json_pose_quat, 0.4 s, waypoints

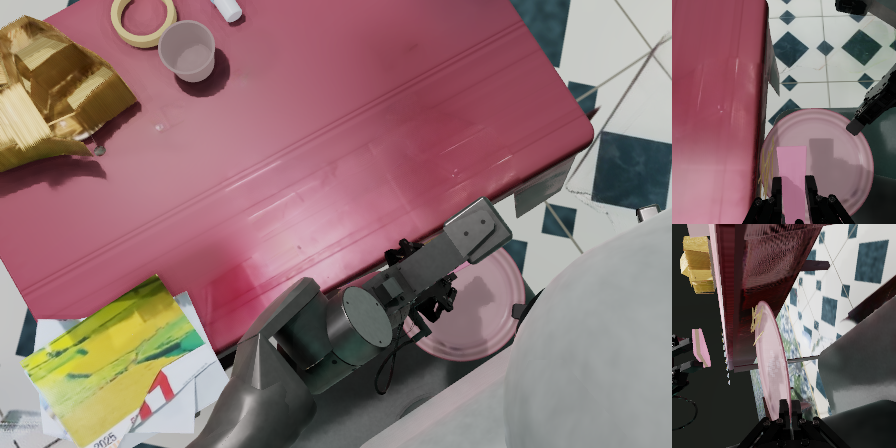R 84 -148 -44, 63 71 -32, -24 -22 -95, 2. L 173 -82 45, 2 -57 -82, -100 -3 0, 21. Camera 118 89 1017, 16 -10 -98, -54 -84 0
{"right": {"position": [0.084, -0.148, -0.044], "rotation": [0.548, -0.756, 0.299, -0.197], "gripper": 0.002}, "left": {"position": [0.173, -0.082, 0.045], "rotation": [0.208, 0.686, -0.664, 0.213], "gripper": 0.021}}

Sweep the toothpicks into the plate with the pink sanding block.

{"right": {"position": [0.083, -0.149, -0.044], "rotation": [0.551, -0.753, 0.298, -0.198], "gripper": 0.000}, "left": {"position": [0.190, -0.065, 0.049], "rotation": [0.208, 0.687, -0.662, 0.215], "gripper": 0.010}}
